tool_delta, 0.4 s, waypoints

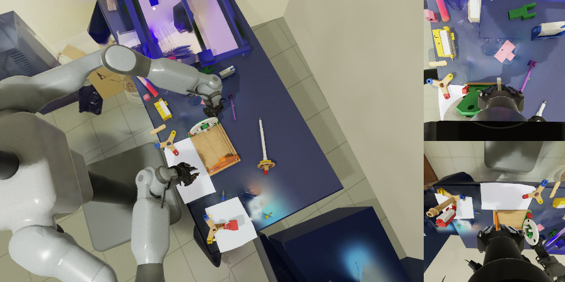R -58 1169 170, 44 87 22, -46 1 89, 18. L 14 1299 454, 4 100 -7, 89 0 45, 14. Camera 1344, 0 97 25, 100 0 0

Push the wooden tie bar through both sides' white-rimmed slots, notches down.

R500500500500500500499 L500500500500500500513
